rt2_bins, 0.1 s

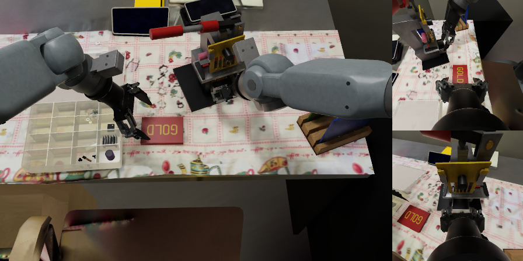R 670 -109 32, 49 15 -86, 28 -96 -1, 68. L 582 92 55, -3 -50 -86, -100 6 0, 97. Camera 111 13 876, 47 -3 -88, -7 -100 0

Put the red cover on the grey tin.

0 123 127 131 128 128 128 188 129 125 123 128 128 128 9
